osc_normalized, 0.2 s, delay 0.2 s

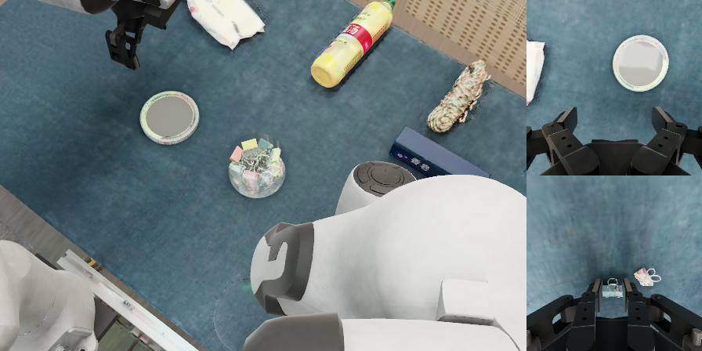R 247 -124 25, -28 -14 -95, -14 -97 19, 23. L 425 381 131, 0 0 -100, -98 -17 0, 85. Camera 55 -116 902, 34 24 -91, 58 -82 0

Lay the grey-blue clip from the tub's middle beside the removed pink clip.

[0.002, 0.003, 0.000, 0.000, 0.007, 0.006, 0.20, 0.000, 0.000, 0.000, 0.000, 0.000, 0.000, -1.00]
